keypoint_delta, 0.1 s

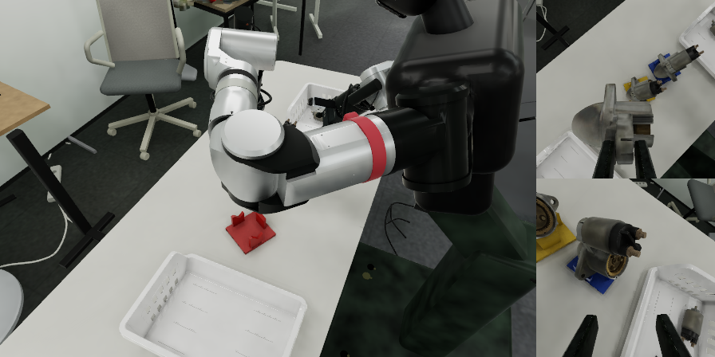R 179 715 927, -57 76 30, 3 -35 94, 55. L -72 507 672, -10 92 38, 93 -6 37, 17. Camera 913, 0 73 68, 100 0 0

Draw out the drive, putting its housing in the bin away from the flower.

R493500497494497500491493499 L500500500485501494515499506
